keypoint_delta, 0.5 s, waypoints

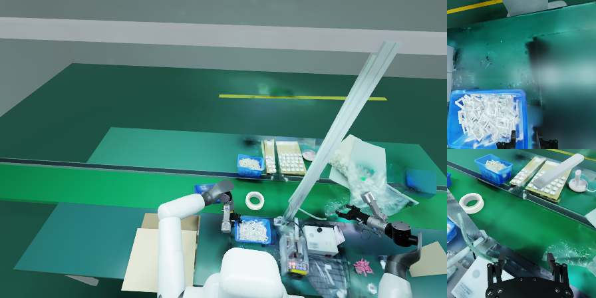R 635 970 473, -36 61 71, 90 1 44, 71. L 77 1146 470, 22 94 -26, -97 24 6, 37. Camera 1248, 1 73 68, 100 -1 0

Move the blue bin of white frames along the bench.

L507530491505498498496500498
